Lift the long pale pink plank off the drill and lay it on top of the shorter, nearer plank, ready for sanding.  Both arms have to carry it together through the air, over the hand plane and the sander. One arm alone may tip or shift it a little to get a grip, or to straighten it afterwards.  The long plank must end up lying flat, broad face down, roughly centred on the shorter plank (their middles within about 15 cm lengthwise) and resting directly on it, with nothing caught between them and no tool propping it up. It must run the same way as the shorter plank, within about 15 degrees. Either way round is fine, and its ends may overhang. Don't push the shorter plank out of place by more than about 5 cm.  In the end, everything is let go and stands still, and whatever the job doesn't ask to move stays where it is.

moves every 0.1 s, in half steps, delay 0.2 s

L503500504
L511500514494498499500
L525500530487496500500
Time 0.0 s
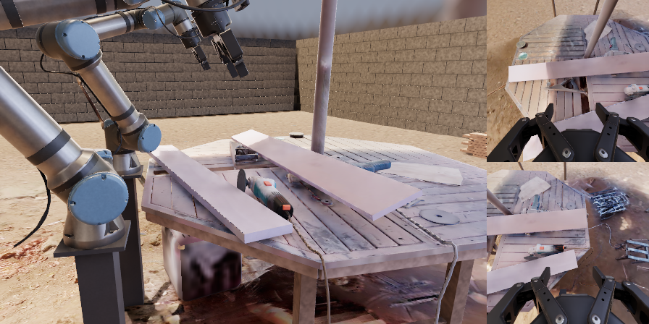C515 R497505464546589509523498403088 L459501642548587510522499402087

L538500550478494500500
L548502569471492499500
L556506589465490498500
L563512607462486496500
L567520625457484496500
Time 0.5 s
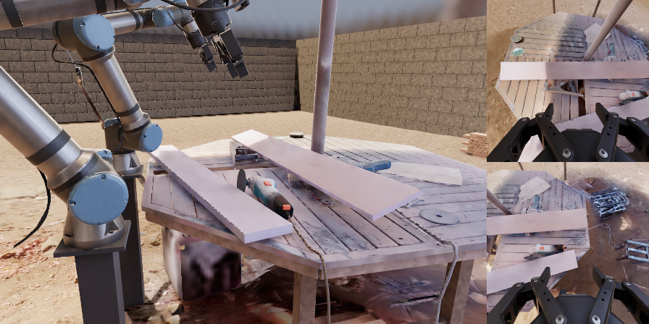C515 R497505464546589509523498403088 L466502652548588499526485405087

L566530645453480495500
L565542665448478492500
L558556679446476491500
L551570693445474490500
L538584700445470488500
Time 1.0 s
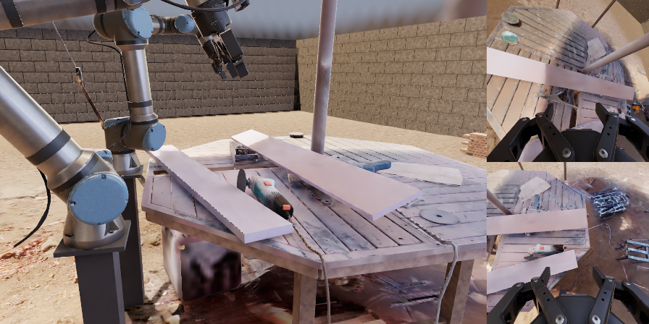C515 R497505464546589509523498403088 L480508683554581475537451421087

L526600708444468487500
L512616708445466486500
L499626703446466487500
L486636694449466486500
L474642682453466487500
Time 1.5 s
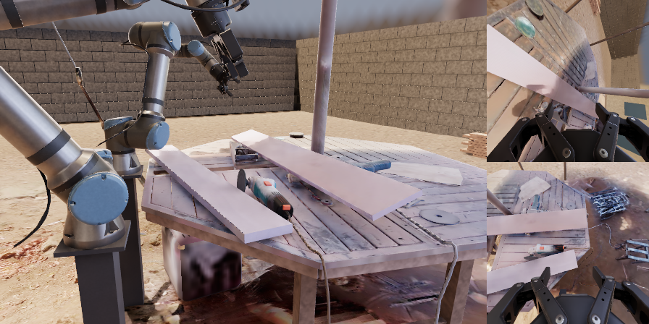C515 R497505464546589509523498403088 L487529729569560459545420459087

L466644666455466487500
L460640648459468488500
L459630627465472489500
L459616605471476490500
L464598580477480493500
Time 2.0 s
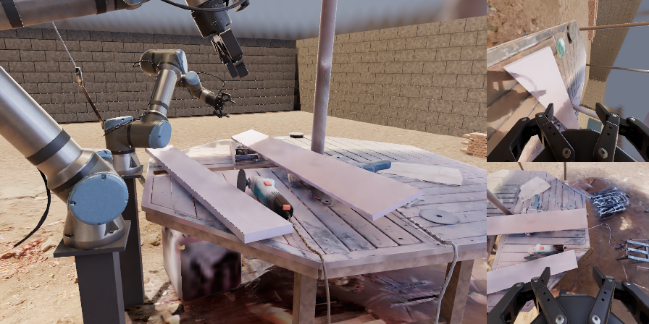C515 R497505464546589509523498403088 L481561767585537462541409502087

L470576559481484493500
L483548534488490496500
L490522515495496497500
L498506504
hold
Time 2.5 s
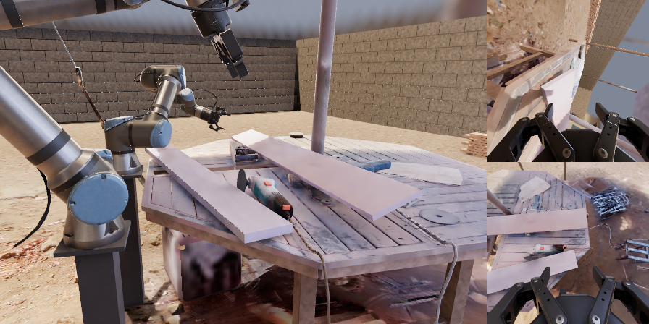C515 R497505464546589509523498403088 L474579782591527468535409521087

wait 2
R504502504502502501500
R519506516507504504500
R543512535517510506500
R570518548526514511500
R594526558536518513500
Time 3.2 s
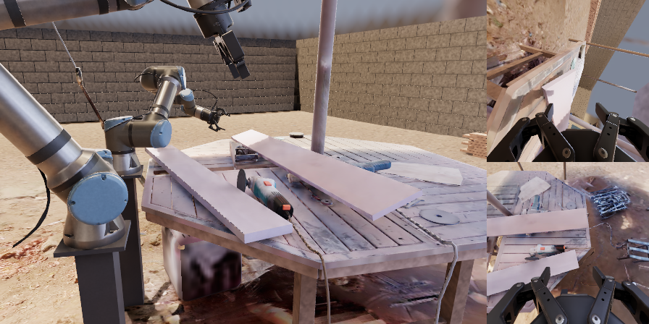C515 R499506466545589511522501402088 L474579782591527468534409521087

R617536561543522517500
R639548558549524518500
R656560545553526520500
R668572526556528517500
R672584501560528519500
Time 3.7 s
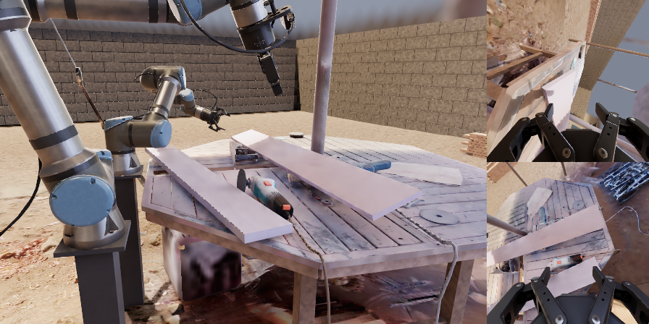C515 R523514479537587532504533406088 L474579782591527468534409521087

R668594477561528517500
R658604447563526516500
R639612424562524515500
R613616404561522513500
R587614394555520510500
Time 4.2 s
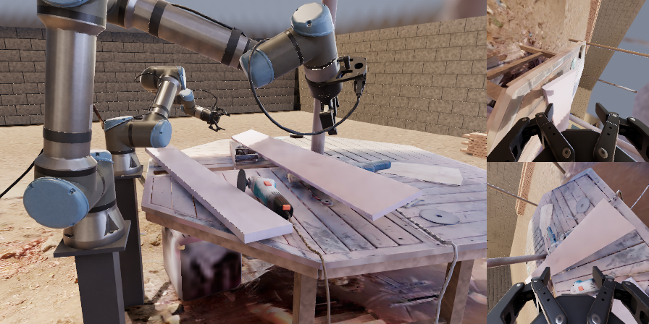C515 R560535476537569562479571433088 L474579782591527468534409521087

R559612386552516508500
R536606388547512505500
R513594397540510504500
R500580415532508503500
R495558435523506503500
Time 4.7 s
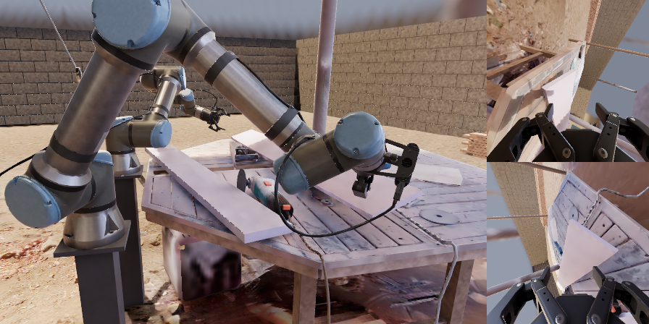C515 R576560452542542581467590471088 L474579782591527468534409521087

R495536462515504501500
R497514483506502501500
R500504496
hold
hold
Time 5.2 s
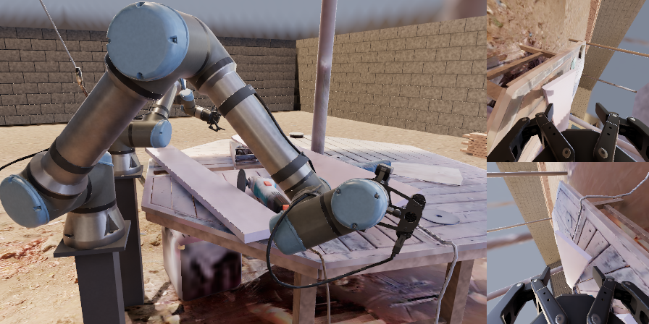C515 R575570441545530584465592485088 L474579782591527468534409521087

hold
R501510498
R500522500
R500534500
R500524500
R504524506
R507522513
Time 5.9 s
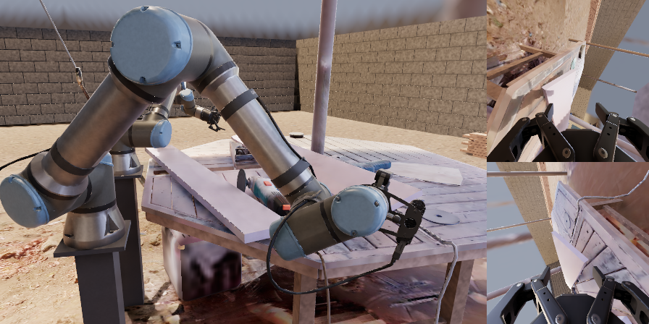C515 R575574441545530584465593485088 L474579782591527468534409521087

R509530518
R506522514
R507518517
R510516521
R513520527
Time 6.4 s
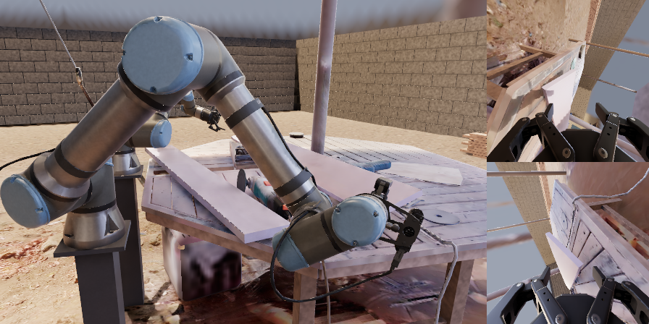C515 R576578443545530584465593485088 L474579782591527468534409521087

R511516519
R510512521
R512512521
R514514530
R510512521
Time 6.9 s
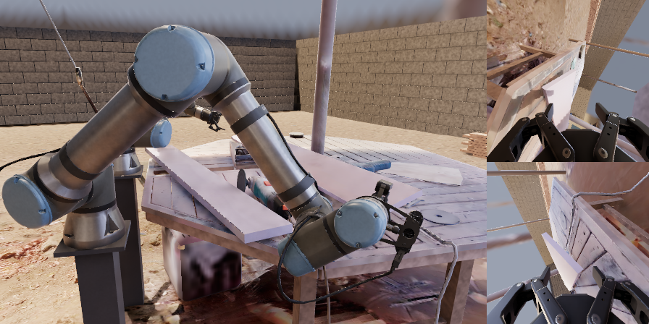C515 R579581448545530584465593485088 L474579782591527468534409521087

R510510521
R511512523
R513512527
R513512524500500500493
R512512521500500500493
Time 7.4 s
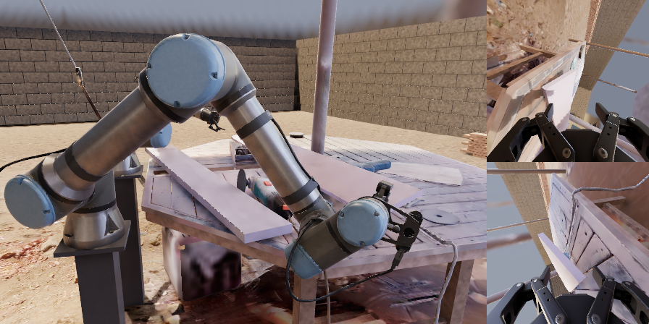C515 R582583453545530584465593485088 L474579782591527468534409521087

R508506515500500500484
R504498509500500500490
R503486504500500500482
R504480504500500500491
R503470504498500499484
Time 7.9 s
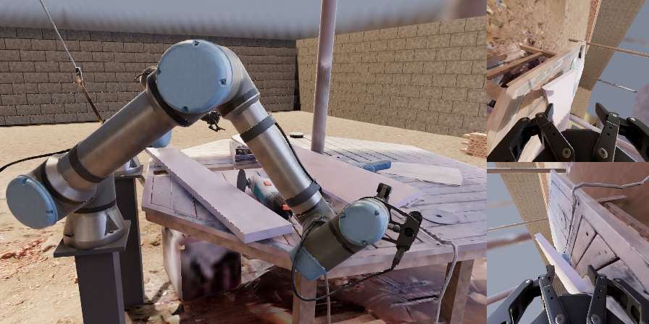C515 R583585456545530584465593485071 L474579782591527468534409521087

R501466503498500499492
R500460504498500499487
R500462504497500501493
R500462504497500501488
R498462504498498499494
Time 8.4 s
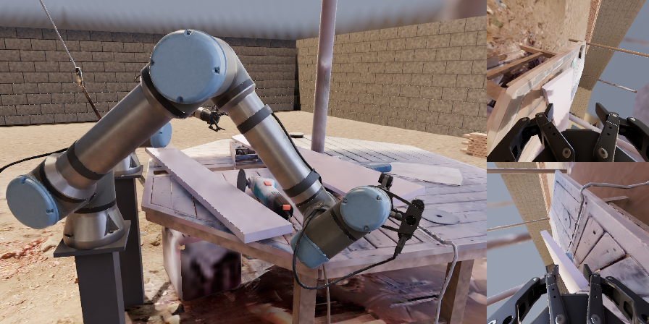C515 R584578456545531584465592484053 L474579782591527468534409521087

R498464504498498499489
R498464504498500499494
R500462504498500499490
R500464504498500499494
R500462504497500501491
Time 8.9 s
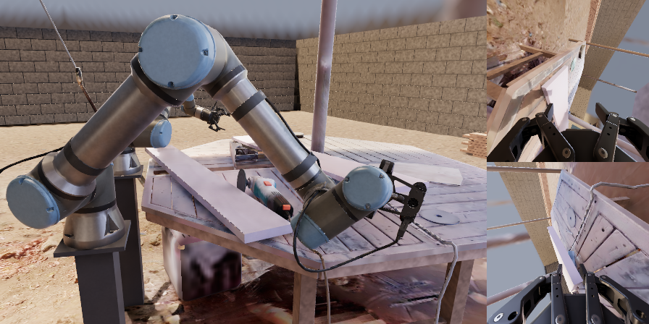C515 R584571457545533583465592482039 L474579782591527468534409521087

R501460503498500499493
R499460502498500499490
R501460503498498499492
R501460503496500498485
R501464503498500499487
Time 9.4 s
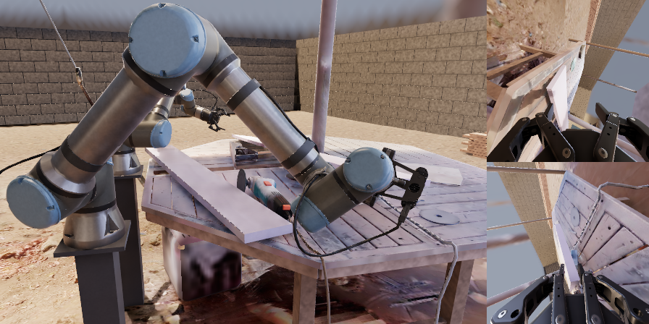C515 R584564457545534583465592481031 L474579782591527468534409521087

R501468503499500497479
R499472502498500499481
R501466503499500497475
R501462503498500499476
R501474503500498500477
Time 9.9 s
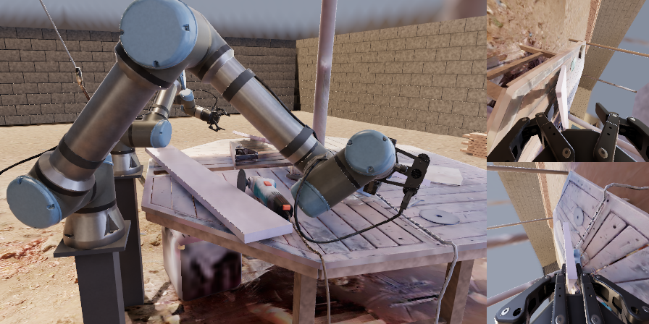C515 R584558458545536582465591479024 L474579782591527468534409521087

R501482503499498497478
R502490501500500496478
R500490500
R500496500
hold
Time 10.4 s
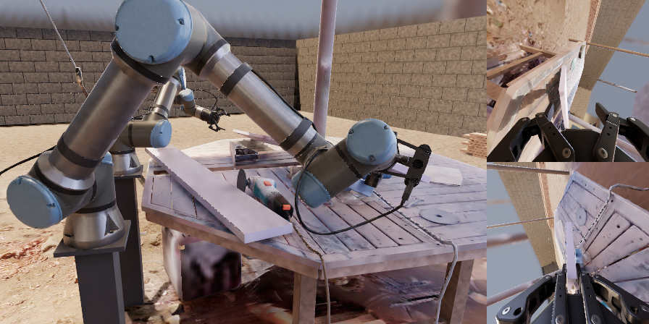C515 R584554458545536582465591479022 L474579782591527468534409521087

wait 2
R499496502 L504510500500498500490
L508522497500498500490
L513530496500498500491
L512522495
L516520495500500500480
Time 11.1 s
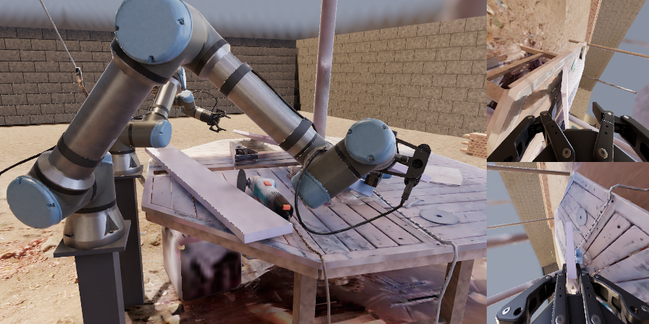C515 R584554458545536582466592479022 L475581782591527469534409521077

L520520492500500500480
L527522491500500500481
L520518492
L521514493500500500495
L525512490500500500495
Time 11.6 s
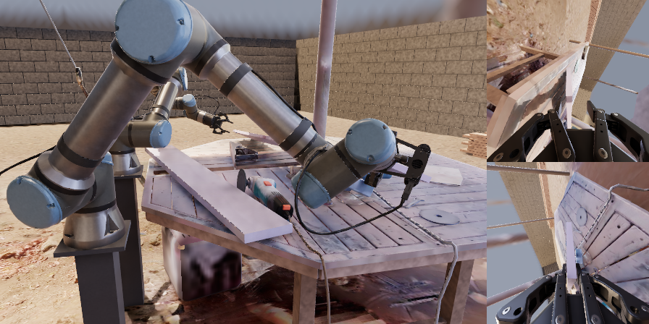C515 R584554458545536582466591479022 L479586781591527469534408521057

L530514488501500498495
L525512490
L527512491
L530510490
L533512487
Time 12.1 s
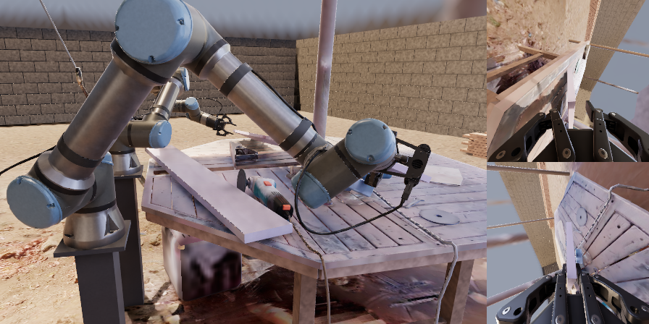C515 R584554458545536582466591479022 L484589779591526469534408521052

L526510488
L528510489499500502487
L528508489500500500487
L528508489500500500488
L517504493498500499461
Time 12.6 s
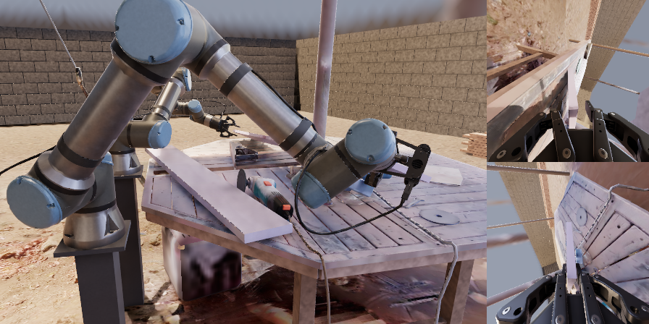C515 R584554458545536582466591479022 L490591777591527469534408521045

L508502497497500501460
L503500499500500500463
L501500498502500501478
R500500500499500502479 L501500498500500500477
R500502500499500502479 L501498498500502500477
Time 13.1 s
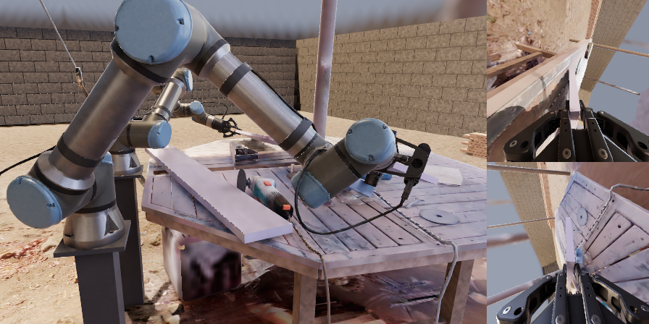C515 R584554458545535582466592479021 L493592776591527469534408521023

R500502500500500500479
hold
hold
hold
hold
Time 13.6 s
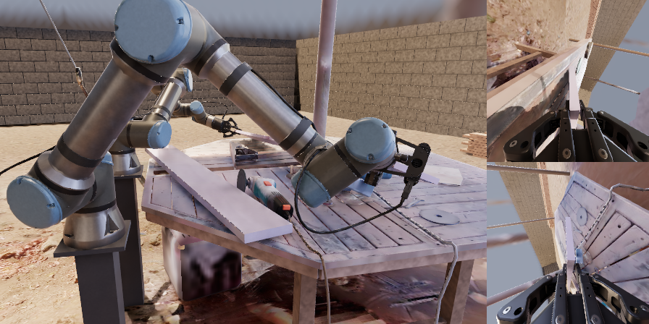C515 R584553458545536582466592479021 L493592776591526469534408521022

R500498500 L500494500
R500494500 L498488499
R499488497 L496476498
R499480497 L495464497
R499472497502498501490 L492450498502498501490
R499466497 L490444497
R499460497 L490434497504498500490
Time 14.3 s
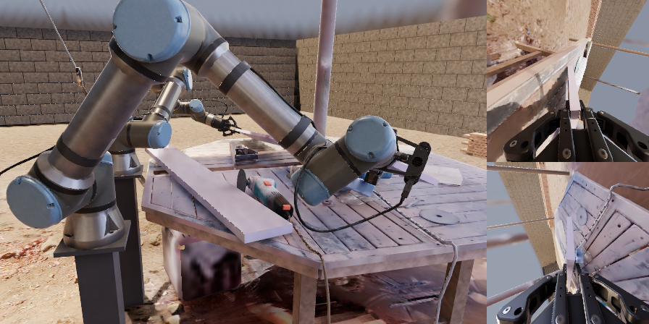C515 R584552458545536582465591479021 L492589776591527469534408521022

R496454498503500499490 L489426499
R496450498 L487420498
R496450498503498499490 L486418497504498500490
R497448496 L486414497
R497450496503498499490 L486416497
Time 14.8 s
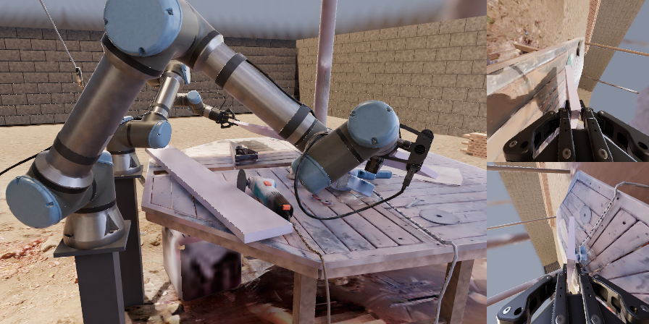C515 R583545457544535583464591481021 L489576775591528470534408520023

R497454496 L487422498504498500490
R499458497 L487428498
R499462497503498499490 L490438497
R498464499 L492444498
R498472499 L494454499
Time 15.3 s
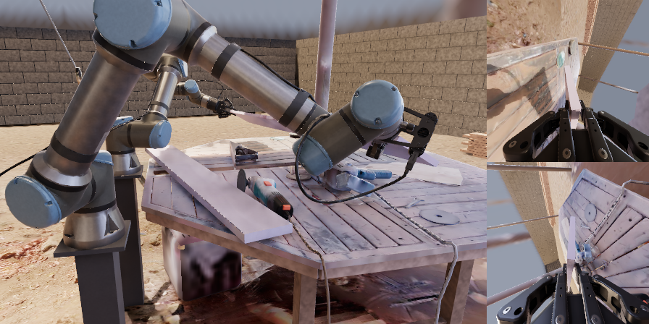C515 R583536457543534584464591482021 L485560774591529472535408519024

R498476499 L496460500
R498482499 L497474501
R500486500 L500482500
R500492500 L502488501
R500494500 L502488501
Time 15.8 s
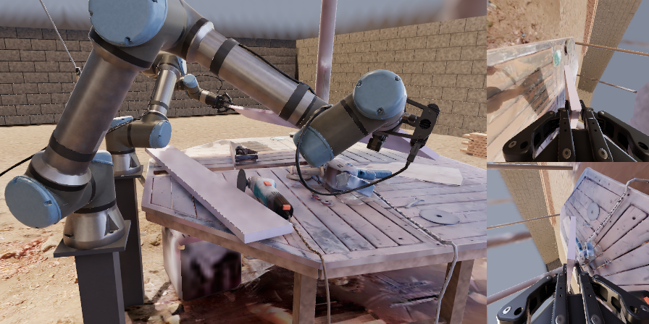C515 R583532456542533584464592482021 L484554773591529472535408519024

R500494500 L501488503
R500494500 L501488503
R500494500 L502488501
R500494500 L502490501
R500496500 L502490501
L502488501
L502488501
L502490501
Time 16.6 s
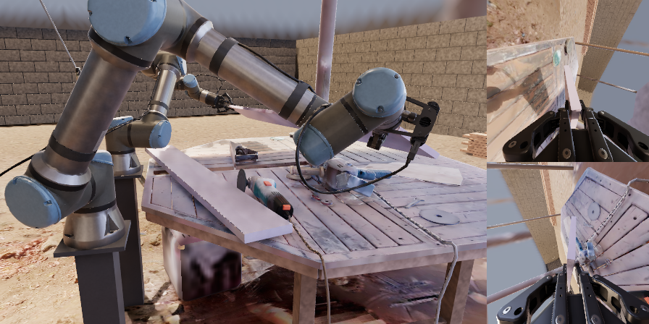C515 R582531456542533584464592482021 L484554773591529472535408519024

L502494501
L500498500
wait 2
R501508498 L500502500502500501490
R503516499 L500504500
R505528498502500501490 L500508500
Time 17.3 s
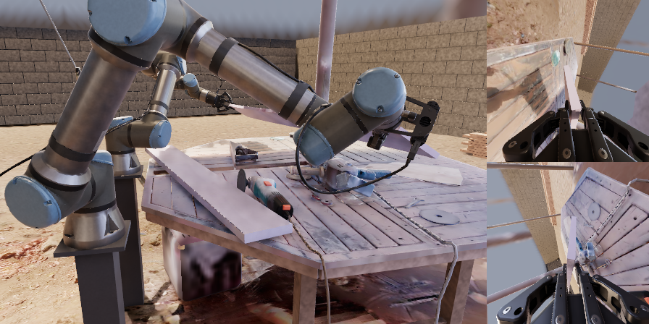C515 R583531456542533584465592482021 L484553774592529472535408518025

R505536498 L498508499502500501490
R504534497 L498508499
R504532497504500502490 L498510499
R504534497 L500508500502500501490
R505540498 L500510500
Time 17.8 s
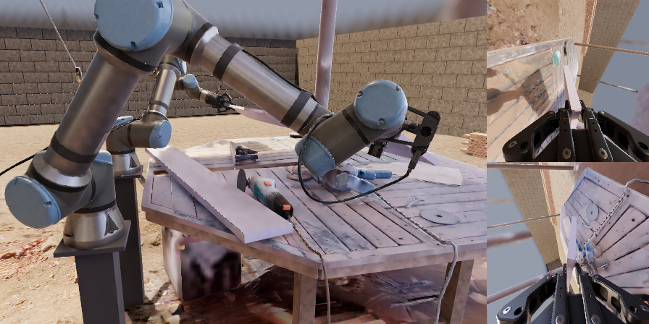C515 R583536456542532585465592483021 L484554773591530473535408517025

R504528497 L500508500
R504530497501500503490 L498508499502500501490
R504534497 L498510499
R504540497504500502490 L498512499504498502490
R503530499 L500506500
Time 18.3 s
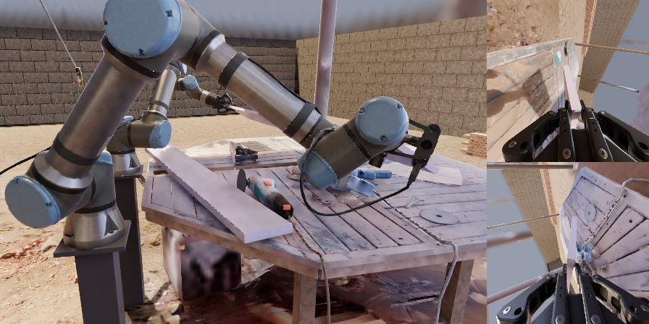C515 R584542456542531585464592484021 L485555773591530473535408516025

R503530499 L498508499
R504532500501500503490 L500506500
R505540498 L499510497502500501490
R505532498503500504490 L499508497
R504530497 L499510497
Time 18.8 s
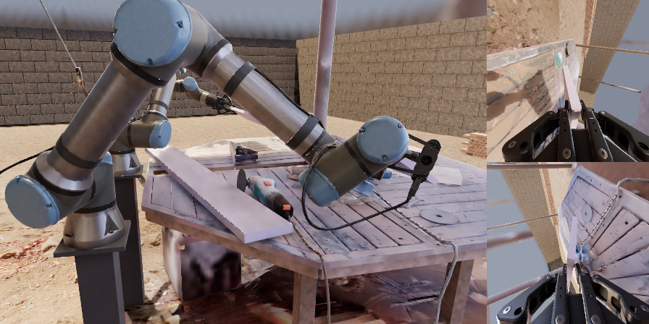C515 R585548456542530586464592485021 L485557773591531474536408515026

R504530500 L500508500502500501490
R505538498502500501490 L500510500
R504532497 L500510500
R503530499504498502490 L500508500502500501490
R503530499 L499510497
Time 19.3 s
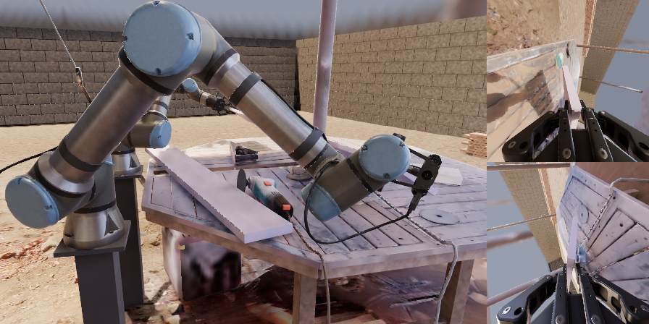C515 R586555456541529586463592487021 L485559773591532475536408513026

R505534498 L499512497
R504530497 L499508497502500501490
R499528497 L500506500
R496526498 L500504500
R495526497502500501483
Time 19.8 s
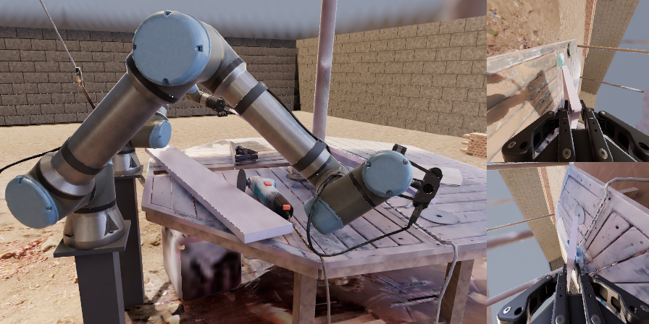C515 R587560456541528587463592487019 L485560772591533475536408512026

R495528497502500501491
R495530497 L498504499499500502477
R500500500500500500500 L500500500500500500474
R500500500 L500500500500500500474
L500500500500500500474
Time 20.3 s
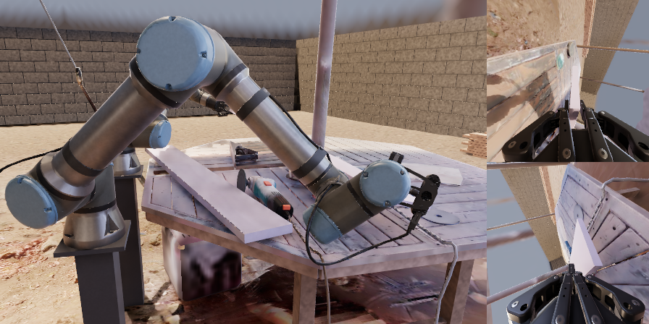C515 R586563455541527587464593488000 L485560773591533476536408512025

R498512499
R498512499
R498512499
R500510500
R500508500
